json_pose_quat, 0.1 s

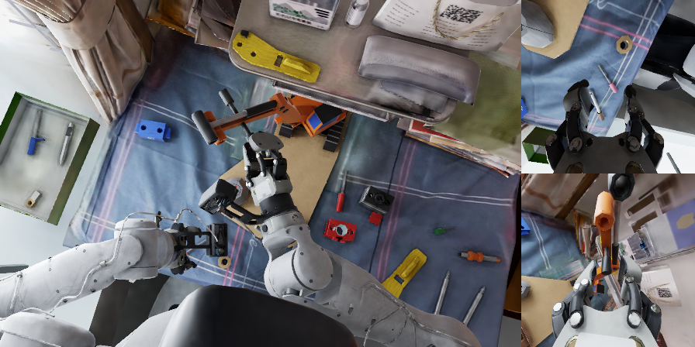R 404 71 349, 82 55 -15, 43 -41 81, 39. L 183 163 88, 8 -25 -96, -95 -31 0, 56. Camera 218 8 1192, 16 4 -99, 27 -96 0
{"right": {"position": [0.404, 0.071, 0.349], "rotation": [0.116, 0.543, 0.529, 0.642], "gripper": 0.039}, "left": {"position": [0.183, 0.163, 0.088], "rotation": [0.078, 0.804, -0.580, 0.108], "gripper": 0.056}}

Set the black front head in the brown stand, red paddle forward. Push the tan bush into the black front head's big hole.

{"right": {"position": [0.403, 0.072, 0.346], "rotation": [0.115, 0.544, 0.531, 0.639], "gripper": 0.040}}
